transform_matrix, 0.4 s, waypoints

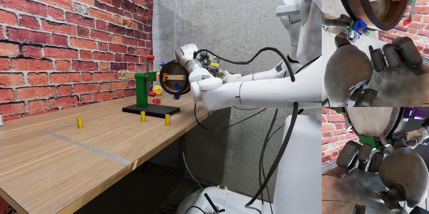R 361 -33 254, 40 86 -30, -56 -3 -83, 20, tips -63 -147 227, -59 -174 226, -30 -140 134, -6 -137 139, 10 -146 127. L 356 24 270, 40 -87 -31, 67 5 74, 69, tips -70 131 220, -69 215 219, -28 153 120, -7 157 116, 12 161 110. Camera 28 820 242, 52 -83 -22, -85 -53 0
right matrix: 0.725 -0.559 0.402 0.361 -0.502 -0.029 0.864 -0.033 -0.472 -0.828 -0.302 0.254; gripper: 0.020; thumb: -0.063 -0.147 0.227; index: -0.059 -0.174 0.226; middle: -0.030 -0.140 0.134; ring: -0.006 -0.137 0.139; little: 0.010 -0.146 0.127
left matrix: 0.624 0.674 0.395 0.356 0.497 0.048 -0.867 0.024 -0.603 0.737 -0.305 0.270; gripper: 0.069; thumb: -0.070 0.131 0.220; index: -0.069 0.215 0.219; middle: -0.028 0.153 0.120; ring: -0.007 0.157 0.116; little: 0.012 0.161 0.110

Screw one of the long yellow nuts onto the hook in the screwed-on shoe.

right matrix: 0.721 -0.564 0.402 0.358 -0.505 -0.030 0.863 -0.052 -0.475 -0.825 -0.306 0.256; gripper: 0.023; thumb: -0.063 -0.148 0.227
left matrix: 0.625 0.673 0.396 0.356 0.496 0.049 -0.867 0.024 -0.603 0.738 -0.303 0.270; gripper: 0.072; thumb: -0.069 0.132 0.220; index: -0.069 0.214 0.219
